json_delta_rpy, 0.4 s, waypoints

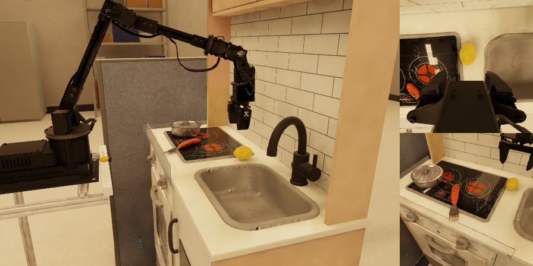R 391 -85 97, 3 0 -100, -8 -100 -1, 56. Camera 74 -732 287, 30 91 -29, 95 -32 0

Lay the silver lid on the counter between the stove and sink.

{"arm": {"position": {"x": -8.7, "y": 35.5, "z": -1.0}, "rotation": {"roll": 0.0, "pitch": 0.5, "yaw": 7.0}, "grip": 0.46}}
